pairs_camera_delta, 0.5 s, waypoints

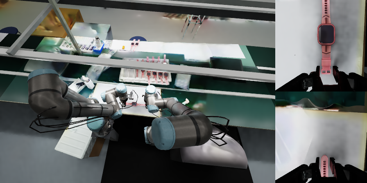R 88 127 1115, -3 46 89, -7 88 -46, 30. L -124 114 1116, -2 46 89, -6 88 -46, 36. Camera 1058, 2 -47 -88

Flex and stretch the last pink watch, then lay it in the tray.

R: position x=+0 y=+0 z=+0 rotation rx=-0.3 ry=-0.2 rz=-0.3 grip=-30 | L: position x=+0 y=+0 z=+0 rotation rx=+0.0 ry=+0.0 rz=+0.1 grip=-36
